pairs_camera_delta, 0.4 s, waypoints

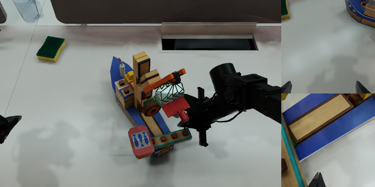R 118 89 739, -58 42 70, 10 -81 57, 0. L -321 44 618, 39 -17 91, 86 42 -29, 73. Camera 719, 0 -57 -82

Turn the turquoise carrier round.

R: position x=+20 y=+32 z=-20 rotation rx=+0.4 ry=+4.2 rz=+5.1 | L: grip=+1
